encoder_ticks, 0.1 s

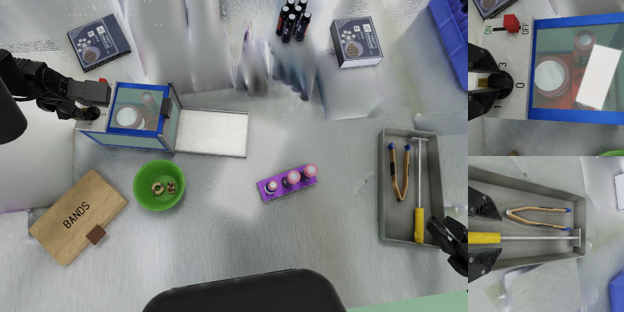R joints -57 -129 129 -125 -76 -22 -7, 170 -550 109, 67 -13 -73, -19 -98 0, 37. L joints -122 60 -137 -105 15 30 -54, 506 372 184, 20 7 -98, -97 14 -19, 23. Camera 176 -2 830, 27 -1 -96, -5 -100 0
1398,586,3515,627,1188,1794,1968,37,658,2727,494,858,2219,2386,1437,23

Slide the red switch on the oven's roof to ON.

1398,586,3515,627,1188,1794,1968,38,659,2729,497,857,2223,2382,1436,29
